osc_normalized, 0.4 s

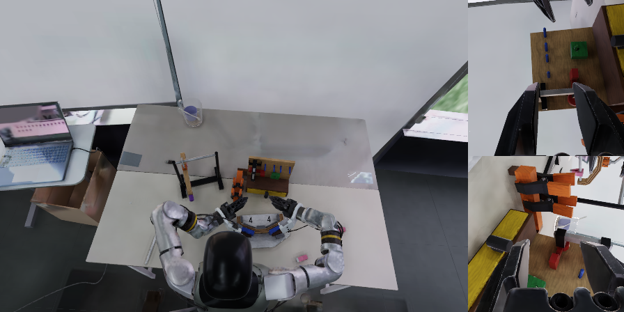R 312 -153 129, 51 79 -34, 9 34 94, 41. L 298 -44 152, 60 -80 -2, 5 7 -100, 26. Camera -90 -17 1136, 51 2 -86, 4 -100 0

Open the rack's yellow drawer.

[-0.042, 0.010, -0.028, 0.432, 0.064, -0.120, 0.02, 0.000, 0.000, 0.000, 0.000, 0.000, 0.000, 0.33]
